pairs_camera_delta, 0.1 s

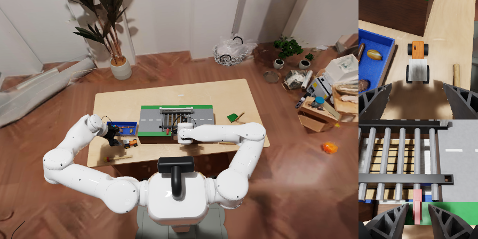R 35 78 1271, 2 2 100, 100 0 -2, 27. L -369 124 1299, 38 39 84, 26 82 -50, 62. Camera 1273, -2 -52 -86

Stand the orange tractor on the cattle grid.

R: position x=+1 y=-2 z=-10 rotation rx=+0.3 ry=+0.1 rz=-0.3 grip=+1 | L: position x=+5 y=+7 z=+13 rotation rx=-0.1 ry=-0.1 rz=+0.1 grip=+1
